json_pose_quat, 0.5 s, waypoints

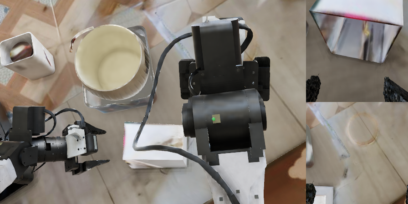R 374 -193 297, 56 -1 -83, 0 -100 1, 93. L 268 102 79, 18 -73 -66, -97 -22 -2, 72. Camera 146 -198 861, 28 21 -93, 6 -98 -20
{"right": {"position": [0.374, -0.193, 0.297], "rotation": [0.003, 0.956, 0.000, 0.294], "gripper": 0.093}, "left": {"position": [0.268, 0.102, 0.079], "rotation": [0.248, 0.710, -0.572, 0.327], "gripper": 0.072}}

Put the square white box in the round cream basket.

{"right": {"rotation": [0.004, 0.956, 0.001, 0.294], "gripper": 0.094}, "left": {"position": [0.237, 0.083, 0.068], "rotation": [0.305, 0.670, -0.603, 0.308]}}
